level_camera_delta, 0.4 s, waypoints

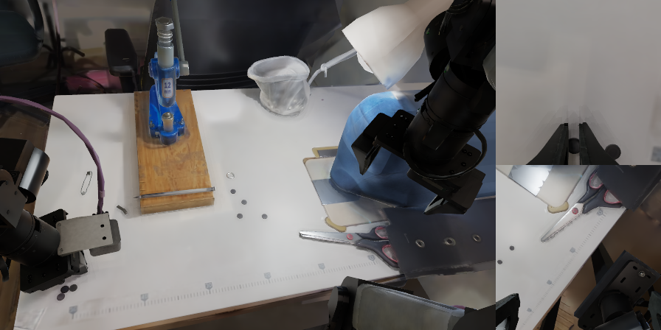R 248 335 287, 9 99 10, 77 -1 -64, 89. L -192 548 245, 30 94 15, 37 4 -93, 7. Camera 563, 10 74 66, 99 -14 0

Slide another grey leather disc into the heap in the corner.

R500500499501500499501 L504481486494499503507
